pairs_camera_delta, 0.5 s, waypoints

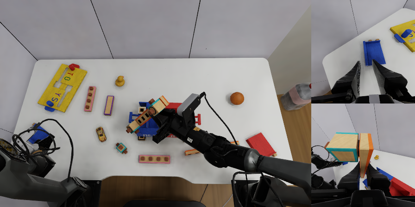R -4 26 627, -77 -46 43, 63 -51 58, 15. L -495 179 817, -59 -11 80, 57 -76 31, 34. Camera 854, -4 -40 -92

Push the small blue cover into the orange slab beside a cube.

R: position x=+0 y=+0 z=+0 grip=-15 | L: position x=-12 y=+4 z=+37 rotation rx=+0.5 ry=-0.5 rz=-0.3 grip=-1
